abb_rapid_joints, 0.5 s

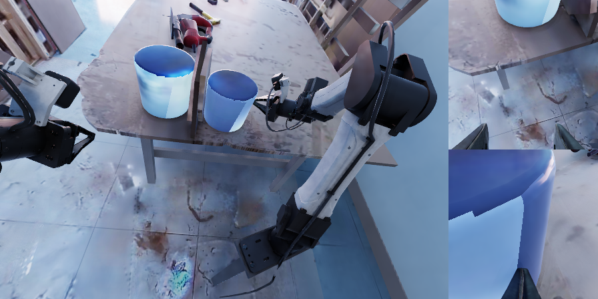R joints -37 113 57 6 -66 -44, 414 -428 91, 76 57 -31, 59 -81 -6, 0. L joints -40 75 49 -14 -1 -1, 294 62 174, 59 -49 -64, -63 -77 0, 45. Camera -28 -34 507, 51 -39 -77, -37 -91 21
T_ROB_R: MoveAbsJ [-36.8,113.0,57.1,6.2,-66.0,-43.9], vmax, fine, tool0;
T_ROB_R: g_MoveTo 0.0;
T_ROB_L: MoveAbsJ [-40.4,74.7,49.2,-14.0,-0.6,-0.7], vmax, fine, tool0;
T_ROB_L: g_MoveTo 45.2;

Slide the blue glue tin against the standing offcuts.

T_ROB_R: MoveAbsJ [-36.8,111.1,56.7,6.6,-65.0,-44.0], vmax, fine, tool0;
T_ROB_L: g_MoveTo 45.1;
